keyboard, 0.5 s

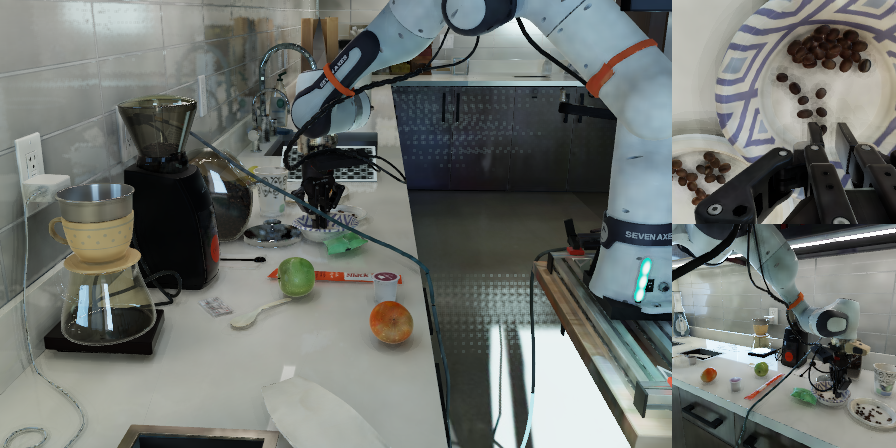R -41 465 1506, 2 100 -1, -84 1 -54, 17. Camera 490, 0 30 96, 100 0 0

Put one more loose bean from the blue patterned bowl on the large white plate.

> d1 f9 x1
